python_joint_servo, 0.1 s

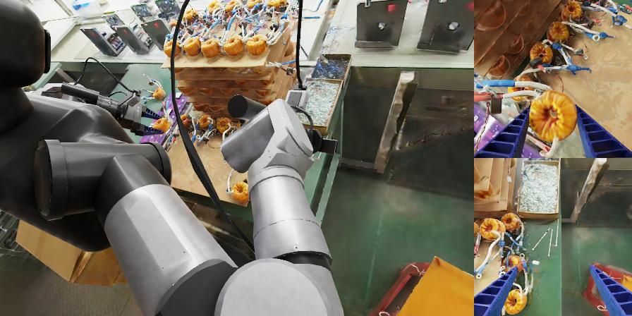R joints 46 -79 -33 -145 -53 51 -48, 292 -371 199, 58 2 -81, 3 -100 0, 103. L joints -10 93 -35 -139 61 25 87, 283 170 162, 36 -56 -75, -84 -54 0, 61. Camera -40 -526 746, 36 47 -81, 39 -86 -33
right.servo_j([0.804, -1.382, -0.571, -2.531, -0.931, 0.888, -0.845])
right.gripper.move(0.103)
left.servo_j([-0.168, 1.630, -0.612, -2.428, 1.059, 0.442, 1.521])
left.gripper.move(0.061)

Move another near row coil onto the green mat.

left.servo_j([-0.132, 1.659, -0.582, -2.423, 1.069, 0.418, 1.528])
left.gripper.move(0.020)
